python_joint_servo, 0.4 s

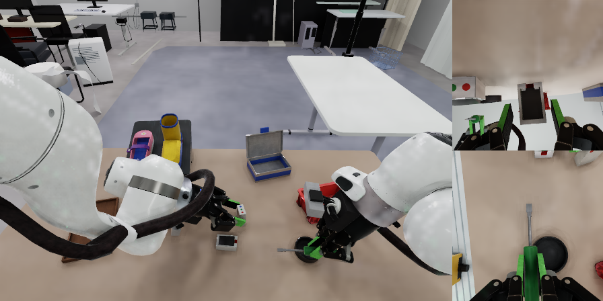R joints 58 -40 -39 -170 -9 149 -51, 298 -203 65, 4 37 -93, 99 -10 0, 19. L joints -78 10 40 -136 -110 142 -42, 419 -26 40, 16 -80 -58, 98 20 0, 56. Camera -19 15 599, 79 -1 -61, -1 -100 1
right.servo_j([1.005, -0.693, -0.675, -2.970, -0.150, 2.596, -0.898])
right.gripper.move(0.019)
left.servo_j([-1.364, 0.180, 0.698, -2.374, -1.919, 2.474, -0.732])
left.gripper.move(0.056)

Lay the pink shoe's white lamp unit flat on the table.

right.gripper.move(0.000)
left.servo_j([-1.367, 0.160, 0.698, -2.376, -1.909, 2.490, -0.735])
left.gripper.move(0.000)
